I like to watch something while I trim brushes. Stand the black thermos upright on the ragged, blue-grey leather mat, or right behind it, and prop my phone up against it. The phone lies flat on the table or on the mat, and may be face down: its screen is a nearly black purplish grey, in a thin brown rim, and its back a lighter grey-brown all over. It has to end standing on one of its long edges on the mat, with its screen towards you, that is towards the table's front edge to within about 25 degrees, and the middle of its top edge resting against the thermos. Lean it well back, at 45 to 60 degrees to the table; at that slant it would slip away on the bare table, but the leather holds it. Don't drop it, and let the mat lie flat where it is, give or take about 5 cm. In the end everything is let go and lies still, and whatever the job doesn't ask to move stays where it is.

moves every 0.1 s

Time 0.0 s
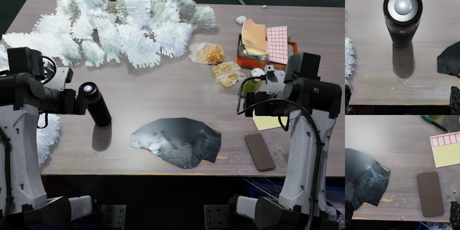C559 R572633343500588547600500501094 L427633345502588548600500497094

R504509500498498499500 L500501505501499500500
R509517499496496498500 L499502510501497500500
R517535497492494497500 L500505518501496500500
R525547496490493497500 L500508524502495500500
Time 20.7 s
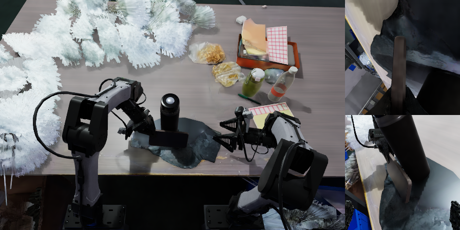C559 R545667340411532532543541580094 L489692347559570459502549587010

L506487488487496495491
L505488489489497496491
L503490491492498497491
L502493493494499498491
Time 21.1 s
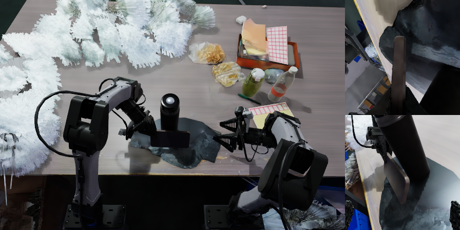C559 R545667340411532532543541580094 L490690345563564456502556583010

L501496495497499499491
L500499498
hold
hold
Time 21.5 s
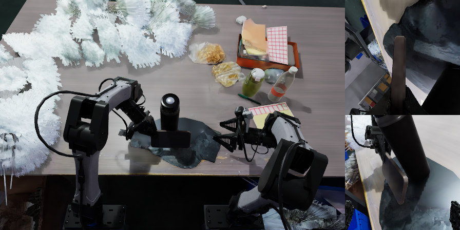C559 R545667340411532532543541580094 L491689344564562455502558582010

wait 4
L498508503
L497515508
L497521509
L498525510
L499520509503501499491
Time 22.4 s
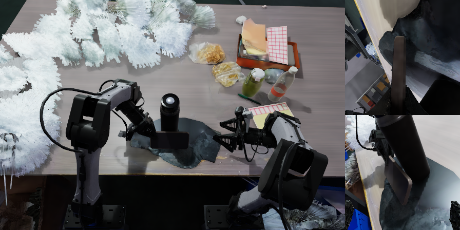C559 R545667340411532532543541580094 L489694345564561453500561579010

L500516507504502499491
L500511506504502499491
L501509504504502499491
L500508504503502499491
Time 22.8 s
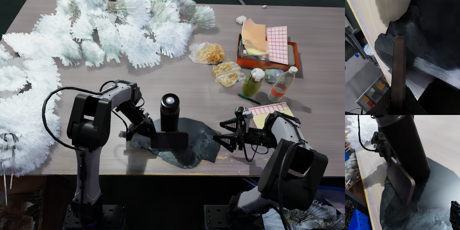C559 R545667340411532532543542580094 L489695346564561454499561579010

L500507503503502499491
L500507503503502499491
L500507503503502499491
L500506503503502499491
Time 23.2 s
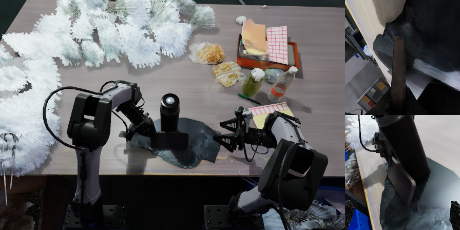C559 R545667340411532532543542580094 L489696346564561454500560580010

L500504502
L500503501
L500502501
L500502501
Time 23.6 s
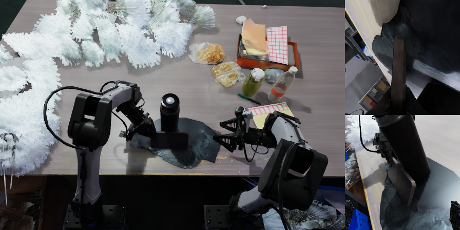C559 R545667340411532532543542580094 L489696346564561454502559581010

L500502501
L500502501
L500502501
L500502501
L500502501
L500502501
L500502501
L500501500500500500506
L500500500
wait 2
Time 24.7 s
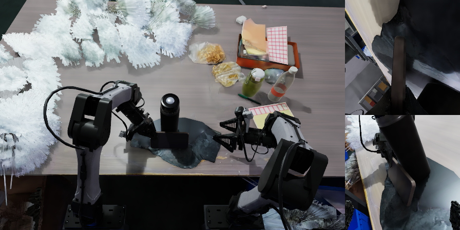C559 R545667340411532532543542580094 L489696346564561454502559581010

L500500500500500500531
L500500500500500500531
L500500499499500500518
L499499498
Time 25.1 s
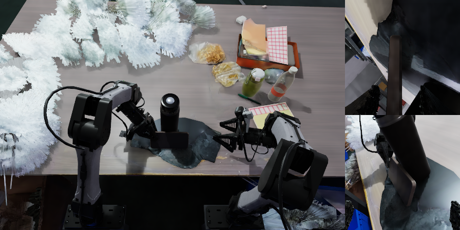C559 R545667340411532532543542580094 L490697347565562455502558582040

L499498497
L499498497
L489498497499501500500
L478498496499502500500
L465497497501500501500
L456496497502499502500
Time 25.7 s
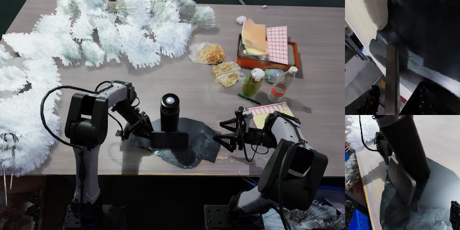C559 R545667340411532532543542580094 L484697348566561457502556583040

L461490492507497502500
L469479489512496502500
L480472488514497502505
L487472494515498501505
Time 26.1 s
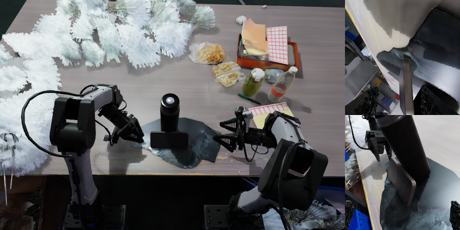C559 R545667340411532532543542580094 L475695344568563462497554584042

L492483499511499502500
L494494499506500502500
L495497501505500502500
L496497500504500502500
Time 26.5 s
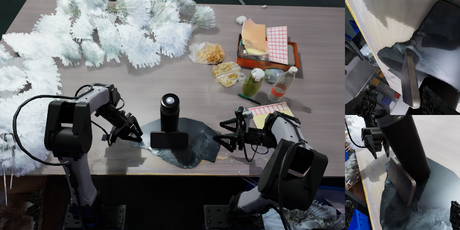C559 R545667340411532532543542580094 L474691344569564466496549587044

L496497500504500502500
L496496500504500502500
L496495501504500502500
L497495501504500501500
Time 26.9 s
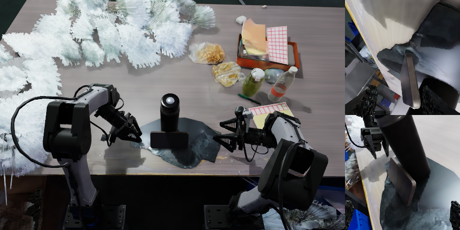C559 R545667340411532532543542580094 L473691344568566468496547588044

L498497501
hold
hold
hold
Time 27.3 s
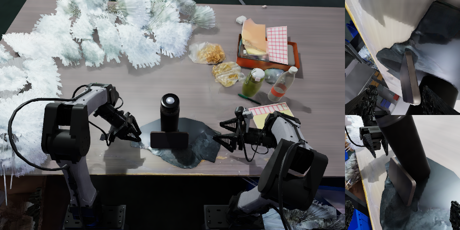C559 R545667340411532532543542580094 L473690344567567469495546589044

hold
hold
hold
hold
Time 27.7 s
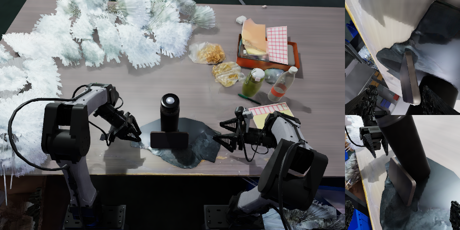C559 R545667340411532532543542580094 L473690344567567469495546589044

hold
hold
hold
hold
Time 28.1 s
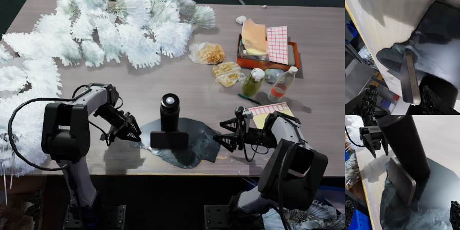C559 R545667340411532532543542580094 L473690344567567469495546589044

hold
hold
hold
hold
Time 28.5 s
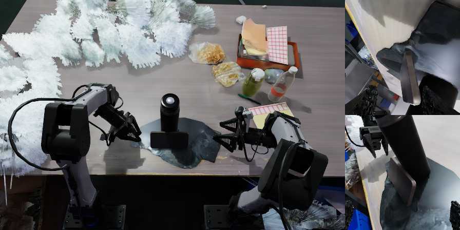C559 R545667340411532532543542580094 L473690344567567469495546589044

done
